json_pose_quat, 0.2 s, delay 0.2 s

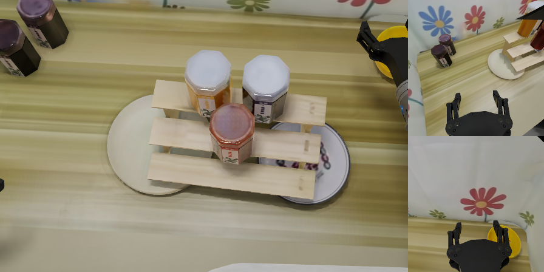R 566 -226 205, 95 12 -30, 13 -99 1, 72. L 268 421 208, 76 -32 -56, -39 -92 0, 72. Camera 119 65 894, 32 2 -95, 5 -100 0
{"right": {"position": [0.566, -0.226, 0.205], "rotation": [0.036, -0.804, -0.054, -0.591], "gripper": 0.072}, "left": {"position": [0.268, 0.421, 0.208], "rotation": [0.092, 0.866, -0.176, 0.459], "gripper": 0.072}}

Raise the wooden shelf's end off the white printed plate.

{"left": {"position": [0.293, 0.330, 0.157], "rotation": [0.153, 0.852, -0.211, 0.455]}}
